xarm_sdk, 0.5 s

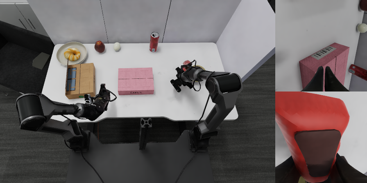R 350 -266 51, 41 -6 -91, 76 58 30, 32. L 226 174 117, 75 -9 -66, 66 2 75, 0. Camera -187 14 934, 46 -1 -89, 0 -100 1
right.set_servo_cartesian([349.8, -265.9, 50.8, 161.5, 16.5, 121.7])
right.set_gripper_position(274)
left.set_servo_cartesian([226.5, 174.0, 117.0, 131.2, 4.4, 86.8])
left.set_gripper_position(0)

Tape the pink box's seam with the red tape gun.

right.set_servo_cartesian([362.3, -264.7, 67.6, 159.0, 18.4, 122.0])
right.set_gripper_position(0)
left.set_servo_cartesian([226.5, 174.0, 117.0, 131.3, 4.3, 86.7])
